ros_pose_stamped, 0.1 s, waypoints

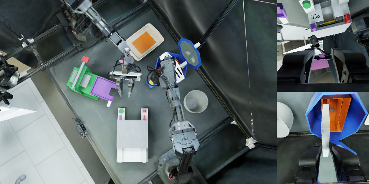R 270 -35 201, 35 -6 -93, 4 100 -5, 14. L -19 -5 199, -49 -73 -47, 75 -63 20, 31. Camera -63 -163 1283, 10 12 -99, 83 -56 1
right_pose: {position: {x: 0.2702, y: -0.0354, z: 0.2010}, orientation: {x: 0.016, y: 0.983, z: -0.029, w: 0.181}}
right_gripper: {position: 0.0145}
left_pose: {position: {x: -0.0189, y: -0.0047, z: 0.1989}, orientation: {x: 0.799, y: 0.312, z: -0.423, w: 0.293}}
left_gripper: {position: 0.0315}

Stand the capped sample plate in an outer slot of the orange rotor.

right_pose: {position: {x: 0.2694, y: -0.0367, z: 0.1986}, orientation: {x: 0.018, y: 0.983, z: -0.032, w: 0.178}}
right_gripper: {position: 0.0000}
left_pose: {position: {x: -0.0330, y: -0.0121, z: 0.1931}, orientation: {x: 0.784, y: 0.346, z: -0.439, w: 0.271}}
left_gripper: {position: 0.0323}
